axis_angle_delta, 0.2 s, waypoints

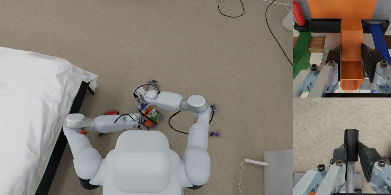R 538 70 125, 30 40 -87, 79 -61 0, 19. L 387 3 96, 35 -28 -90, 61 79 -1, 28. Camera 43 -14 1495, 34 0 -94, 1 -100 0

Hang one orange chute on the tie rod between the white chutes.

right position: 0.1 0.1 0.1; gripper: 3.4
left position: 0.0 0.0 0.0; rotation: 0.68 0.73 0.04 0.5; gripper: 5.3
